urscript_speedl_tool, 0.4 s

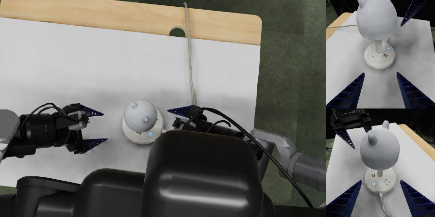R 4 1434 204, -80 49 33, 38 0 93, 82. L -165 1452 203, 83 54 14, 17 -1 -98, 67. Camera 1586, 0 99 17, 100 0 0

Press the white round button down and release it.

speedl(in_tool([0.003, 0.000, -0.056, 0.00, 0.00, 0.00]), a=5) # right
rq_move(51) # right
speedl(in_tool([0.000, 0.000, 0.000, 0.00, 0.00, 0.00]), a=5) # left
rq_move(90) # left
